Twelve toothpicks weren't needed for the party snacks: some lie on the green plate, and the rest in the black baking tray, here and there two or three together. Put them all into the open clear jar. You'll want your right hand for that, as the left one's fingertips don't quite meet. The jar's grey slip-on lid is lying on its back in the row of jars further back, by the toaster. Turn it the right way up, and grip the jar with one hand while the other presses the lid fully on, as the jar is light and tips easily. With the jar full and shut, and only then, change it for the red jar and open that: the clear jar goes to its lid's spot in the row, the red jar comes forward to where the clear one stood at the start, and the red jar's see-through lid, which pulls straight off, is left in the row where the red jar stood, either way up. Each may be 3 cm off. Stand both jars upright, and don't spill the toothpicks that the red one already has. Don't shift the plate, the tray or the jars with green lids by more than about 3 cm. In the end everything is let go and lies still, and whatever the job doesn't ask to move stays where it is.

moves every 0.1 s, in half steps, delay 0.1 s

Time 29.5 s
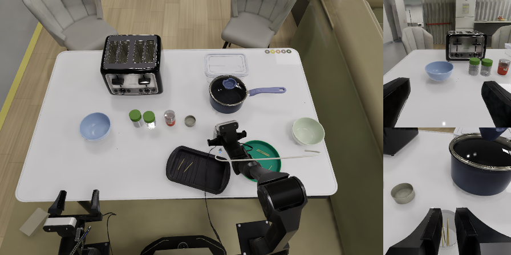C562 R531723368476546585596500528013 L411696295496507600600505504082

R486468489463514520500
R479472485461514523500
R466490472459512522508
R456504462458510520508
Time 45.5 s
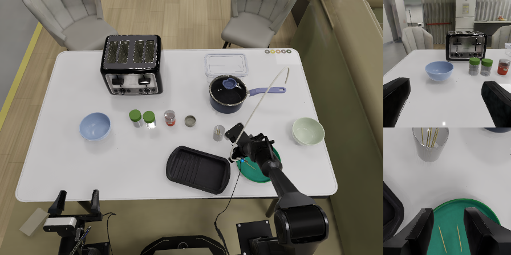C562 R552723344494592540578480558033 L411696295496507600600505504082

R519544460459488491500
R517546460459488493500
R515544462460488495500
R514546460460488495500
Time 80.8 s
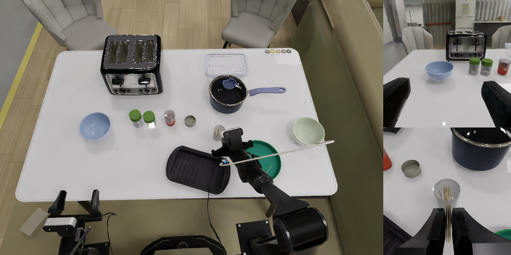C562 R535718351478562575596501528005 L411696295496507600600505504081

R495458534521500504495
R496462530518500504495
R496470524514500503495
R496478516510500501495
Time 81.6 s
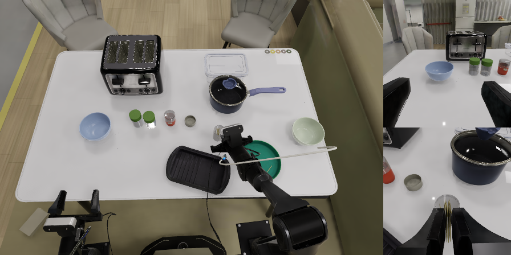C562 R533714355476555580596500528005 L411696295496507600600505504081

hold
R492492517504500501495
R485486533509500503495
R478484551510498504495
R475484563511498503495
R479492553511498503495
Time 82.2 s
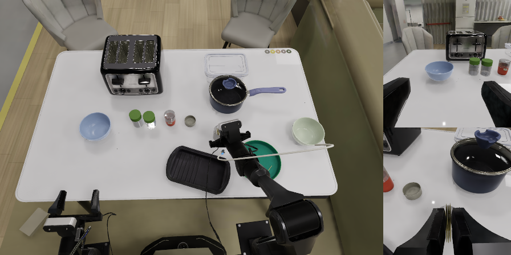C562 R532712362476552582596500528005 L411696295496507600600505504081

R483498540513498504495
R490514521509498503495
R493524507506498503495
R496530499
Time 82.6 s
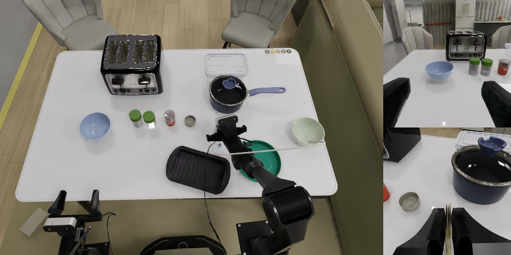C562 R530715368475548584596499528005 L411696295496507600600505504081

R497534492
R500538486
R500534483
R498520487
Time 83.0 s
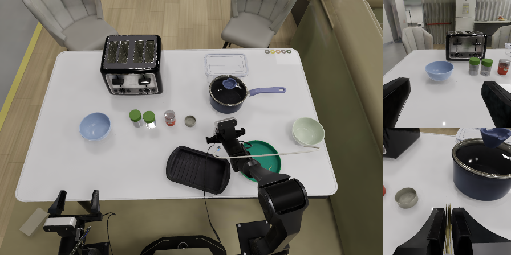C562 R530721368475547585596499528005 L411696295496507600600505504081

R498506490
R497500492
R497498492
R497498492500498500514
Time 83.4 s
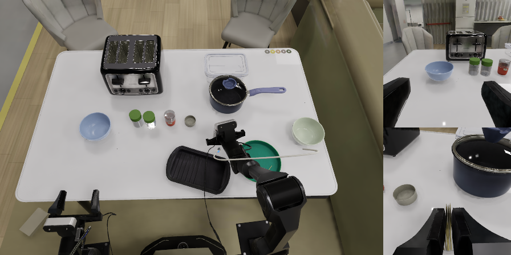C562 R530722368475546585596499528005 L411696295496507600600505504081

R498500490500498500508
R499498493
R497496494
R499492499
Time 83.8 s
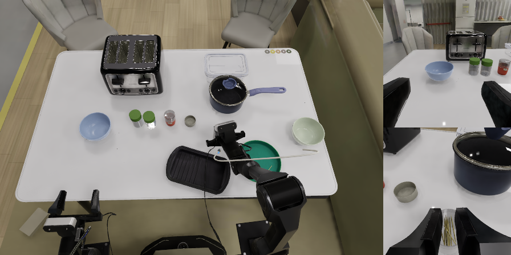C562 R530723367475547585596499529013 L411696295496507600600505504081

R499492499
R500492500
R500496500
hold
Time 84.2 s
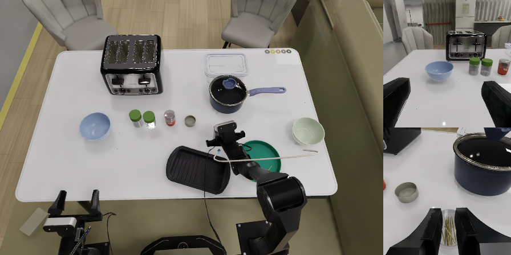C562 R530723367475546585596499529013 L411696295496507600600505504081

R503486497490504502500
R506472494479506502500
R514472491469508503500
R521478490468512505500
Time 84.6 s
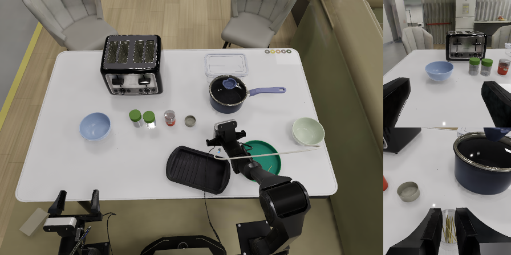C562 R530721366475550583596500529013 L411696295496507600600505504081

R532496481465516505500
R545508474465518505500
R560516464465522505505
R572518458465526505506
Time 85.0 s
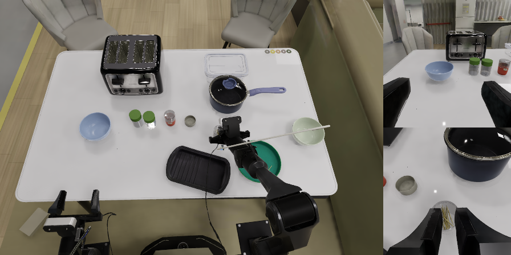C562 R534718362480564574598507521014 L411696295496507600600505504081

R553516468475520503500
R556522463475522503500
R563528455470522502500
R559528457473520502500
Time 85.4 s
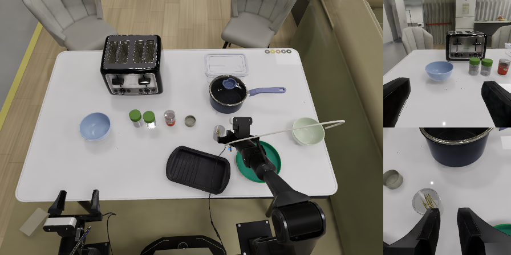C562 R543718357486571569599512508018 L411696295496507600600505504081

R562532451470522502506
R564534446468524505506
R556534451469522503500
R560536447468526505500
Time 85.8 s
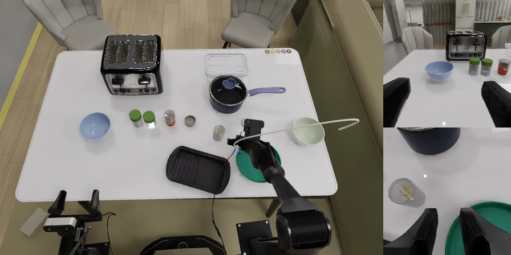C562 R552719352492577563599513496024 L411696295496507600600505504081

R564538440466530506500
R556536446469526506500
R559538443466526506507
R564538437463530506507
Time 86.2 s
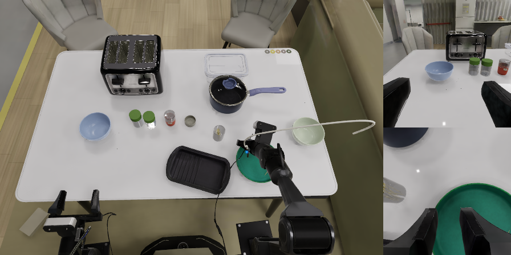C562 R562720345499584554596515478026 L411696295496507600600505504081

R549536447468524507500
R542532451466524509500
R540530453463524509500
R540534453461528512500
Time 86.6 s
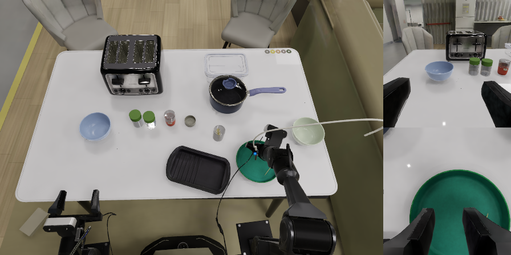C562 R570723339503589546593514466030 L411696295496507600600505504081

R536540454456530513500
R531550454455528515500
R528552454454526516500
R517544460462518513500
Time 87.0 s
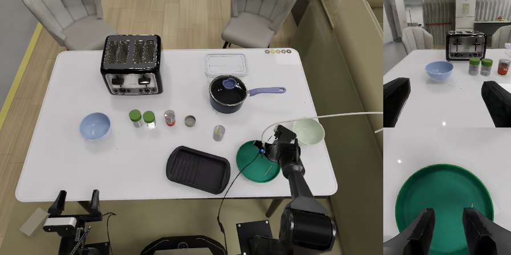C562 R576724336505594534586513450030 L411696295496507600600505504081

R509544462463516512500
R505544460463514512500
R505544460463516512500
R502538460466512512500
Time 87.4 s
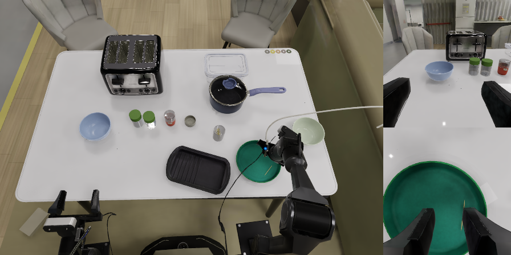C562 R579728334504597522580510441030 L411696295496507600600505504081

R501536462469512512500
R501536462468510510500
R501538459466512512500
R500538458465512513500
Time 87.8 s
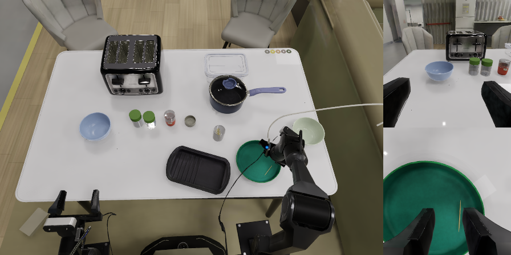C562 R581730333503599516577508437030 L411696295496507600600505504081

R497534458466510512500
R494526460470506510500
R492522462475504509500
R491520461477504509500
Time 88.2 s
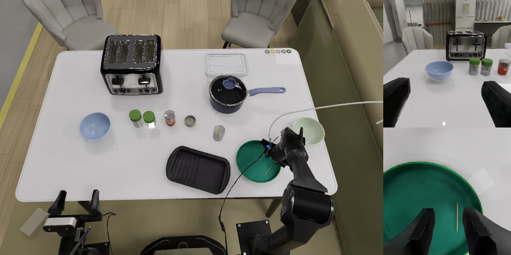C562 R582732332502599511574506433030 L411696295496507600600505504081

R491520461477504509500
R490520462477504509500
R491518466479502507500
R491510472483502506500
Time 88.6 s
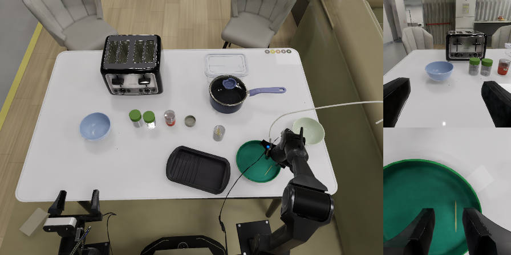C562 R582734331501600507573505432030 L411696295496507600600505504081

R494504480490500504500
R497500489
R499500496
hold
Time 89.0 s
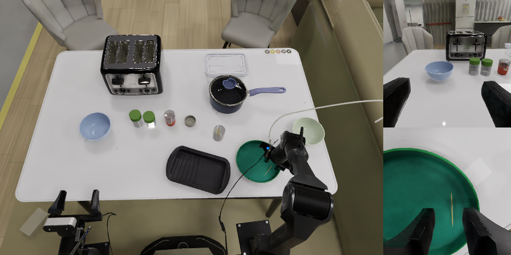C562 R581734328498600502573503431030 L411696295496507600600505504081

hold
hold
hold
R501502501500496500483
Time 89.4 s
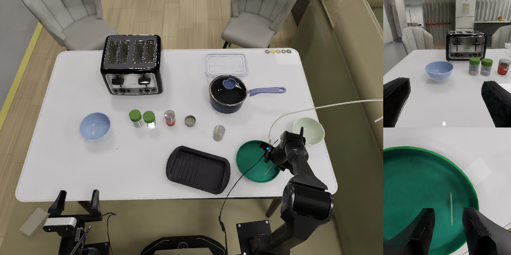C562 R581734328498600502573503432030 L411696295496507600600505504081

R504504501499492499483
R504512501499494499492
R504520501
R501524501
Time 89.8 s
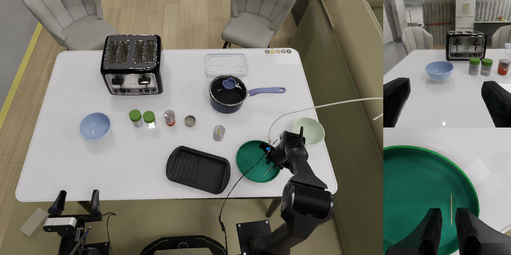C562 R581735328498600501575502434014 L411696295496507600600505504081

R503528500
R506526497
R508524494
R507520493
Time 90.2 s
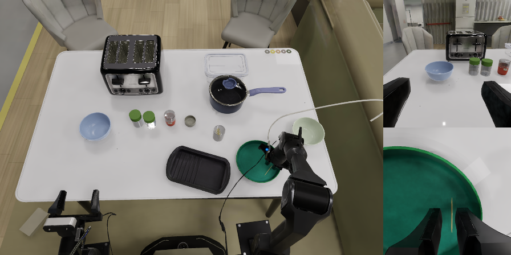C562 R581738328498600501575502434014 L411696295496507600600505504081

R506520494
R503520494
R501522496
R500518494
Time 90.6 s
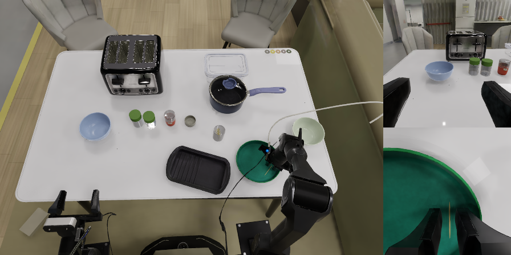C562 R582741328498600501575502434014 L411696295496507600600505504081

R500516494
R500510494
R501508496
R501508496
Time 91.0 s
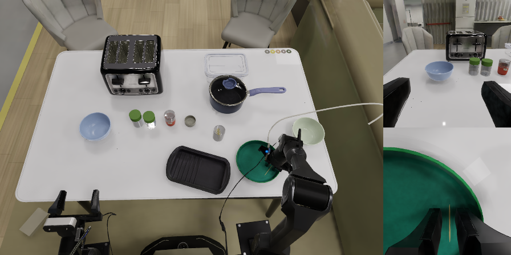C562 R582742328498600501575502434014 L411696295496507600600505504081

R501508496
R500506497500500500486
R500502497500500500486
hold
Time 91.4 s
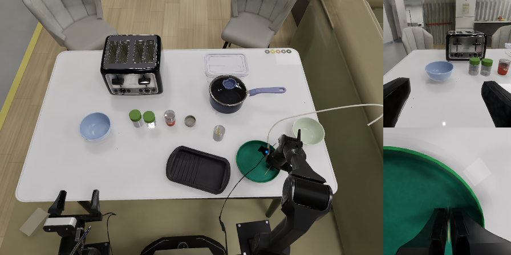C562 R582743328498600501575502434003 L411696295496507600600505504081

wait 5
R501496499
R500492500
R500480500
R500470500
R496454504511492497500
R490438513523486491499
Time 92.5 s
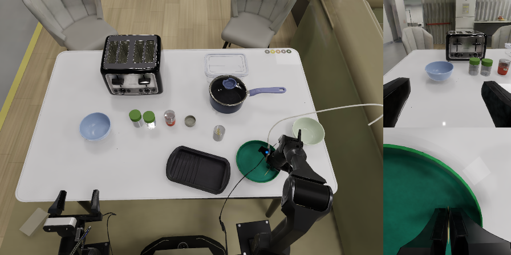C562 R582741327498600501575502434001 L411696295496507600600505504081

R479430521530478490499
R468430527532472490499
R457436536534466488500
R450440540535464490500
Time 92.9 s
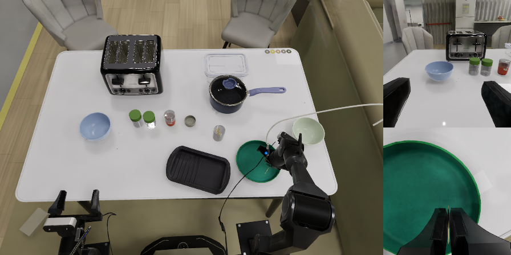C562 R580733328501599511581506441001 L411696295496507600600505504081

R445446544537464488499
R443450547538464490500
R440454550539464491500
R438456552539464491500
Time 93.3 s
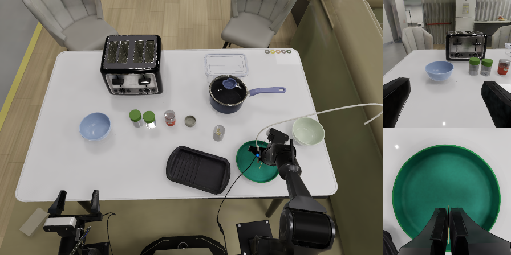C562 R572727332502596527591510459001 L411696295496507600600505504081

R434458556542464491499
R433458557544464492500
R433458560544466492499
R431456562545466494500
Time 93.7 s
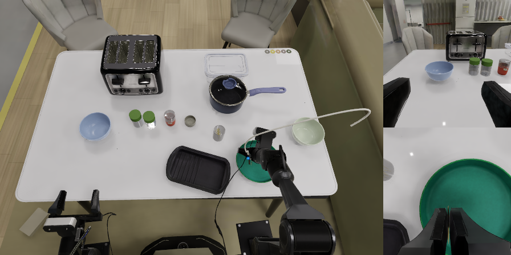C562 R561724337498590544598511483001 L411696295496507600600505504081

R429454562547468495500
R429450562548468494499
R427448563548470497499
R429446562548472497500
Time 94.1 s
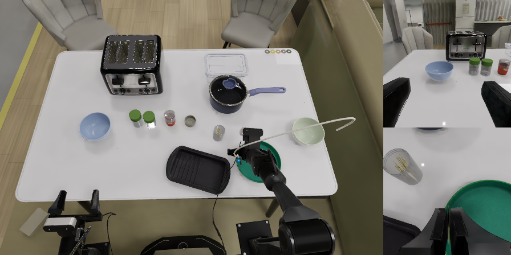C562 R552722342492582556600509500001 L411696295496507600600505504081

R445452553540480500499
R450458549535482501500
R452462546531484502499
R452462543533486504499
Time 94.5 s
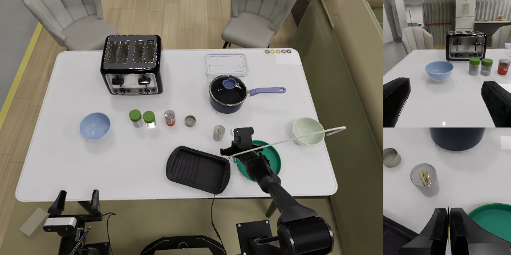C562 R544719347486573567599505515001 L411696295496507600600505504081

R455460543531488502499
R466460537527492504499
R472460537526494505500
R474460536528494505499
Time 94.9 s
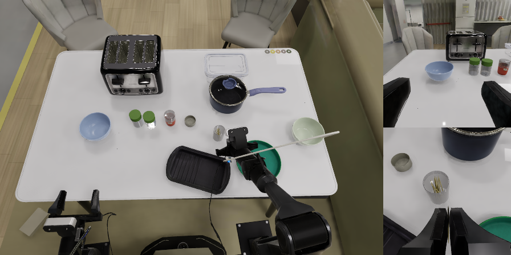C562 R539719350482568571597503523001 L411696295496507600600505504081

R471460536528494505499
R469458537530492504499
R469456537530492504500
R474456536528494505500
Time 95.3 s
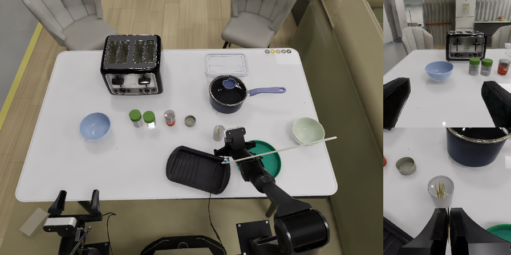C562 R537719351480564574597501526001 L411696295496507600600505504081

R478458531526496505499
R482460530523498505499
R485460527520498505499
R485458527518500507499
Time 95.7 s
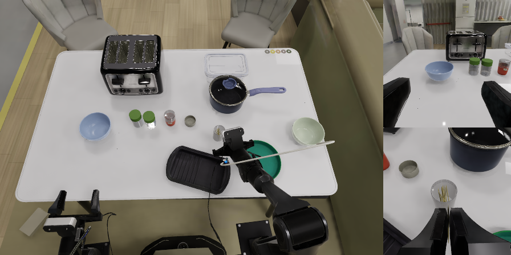C562 R536718352479562576596499528001 L411696295496507600600505504081

R485458527518500507499
R488462524517500505499
R493468521514500505500
R496478516509500503499
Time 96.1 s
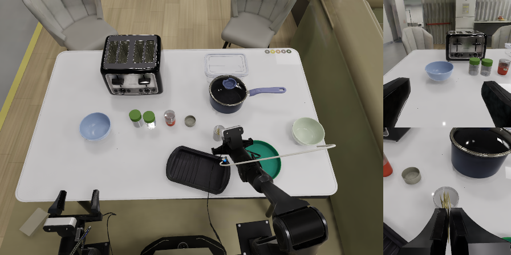C562 R534716354477558579596499528001 L411696295496507600600505504081

R497488509
R497496503
hold
hold
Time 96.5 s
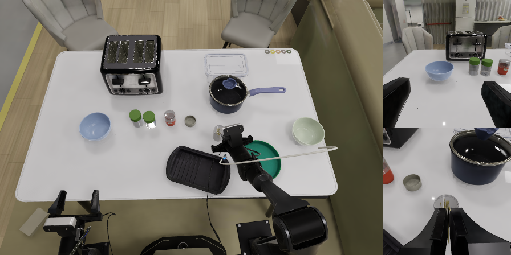C562 R534714355477555580596500528001 L411696295496507600600505504081

hold
R495494517504500501499
R489486534509500503499
R482480553511500503500
R480480564513500504499
R482490555513500504499
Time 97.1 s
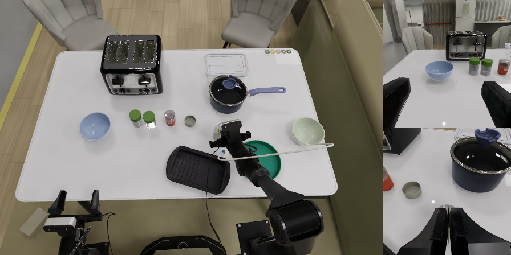C562 R532713362476552582596500528001 L411696295496507600600505504081

R486498543513500504499
R493512521509500503500
R497520509507500501499
R500526500
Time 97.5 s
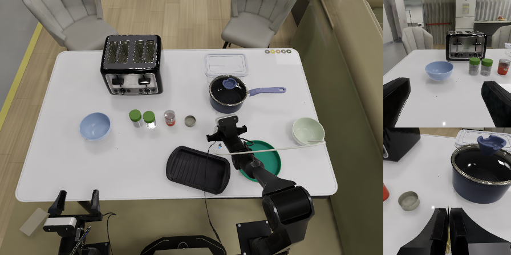C562 R530715368476548584596499528001 L411696295496507600600505504081

R501534493
R503536489
R503534486
R501518487
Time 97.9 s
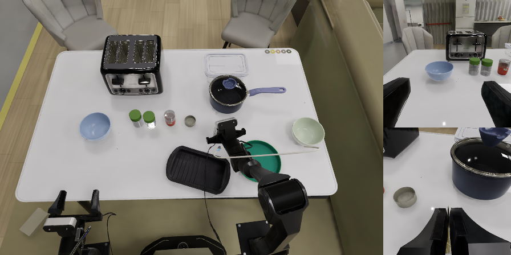C562 R530721368476547585596499528001 L411696295496507600600505504081

R500504492
R499496493
R500494494
R500496494501498501514
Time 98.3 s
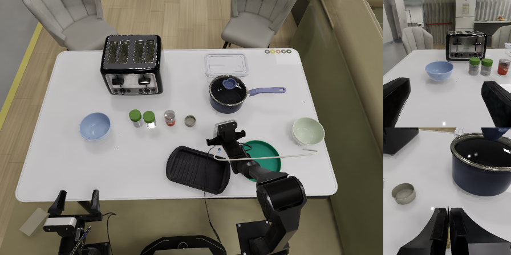C562 R530723368476547585596499528001 L411696295496507600600505504081

R500496494501498501512
R500496494500498500508
R499496496
R500494497
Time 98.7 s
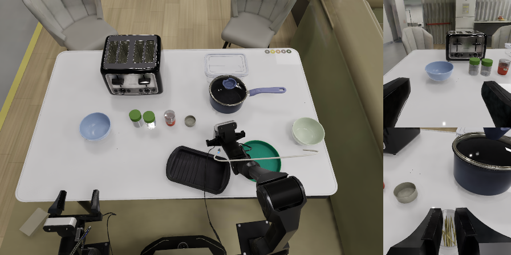C562 R530723367475547585596500528013 L411696295496507600600505504081

R501494499
R501496499
hold
R500482497
